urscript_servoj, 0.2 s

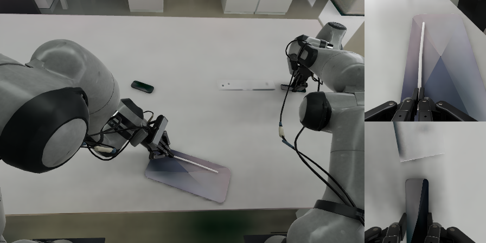R joints -14 72 -13 -47 13 117 -106, 743 -623 12, 0 0 -100, 99 -15 0, 34. L joints -41 28 13 -133 -82 131 152, 369 8 23, -23 -64 -73, -94 34 0, 6. Camera -1 3 846, 54 -5 -84, -2 -100 4
servoj([-0.2505, 1.2482, -0.2192, -0.8120, 0.2324, 2.0464, -1.8526]) # right
rq_move(157) # right
servoj([-0.7183, 0.4917, 0.2244, -2.3164, -1.4266, 2.2884, 2.6477]) # left
rq_move(239) # left

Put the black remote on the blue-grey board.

servoj([-0.2408, 1.1694, -0.2204, -0.8883, 0.2245, 2.0457, -1.8553]) # right
rq_move(254) # right
servoj([-0.7169, 0.4933, 0.2246, -2.3176, -1.4276, 2.2882, 2.6513]) # left
rq_move(177) # left
